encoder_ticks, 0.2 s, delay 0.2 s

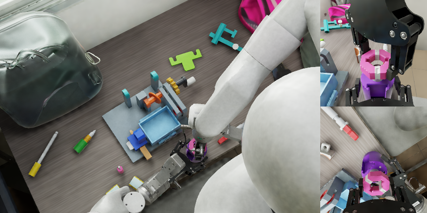R joints 85 15 -126 -112 -45 -33 49, 217 -29 106, -2 1 -100, -81 59 2, 49. L joints -36 36 117 -75 -37 -42 3, 216 -23 42, 20 -94 -27, -98 -21 0, 67. Camera 52 198 1220, 27 -16 -95, -51 -86 0
3020,2220,613,773,1538,1674,2607,49,1637,2458,3379,1196,1632,1573,2083,67

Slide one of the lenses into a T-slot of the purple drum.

3083,2346,583,683,1489,1638,2572,6,1600,2544,3394,1096,1648,1619,2086,68
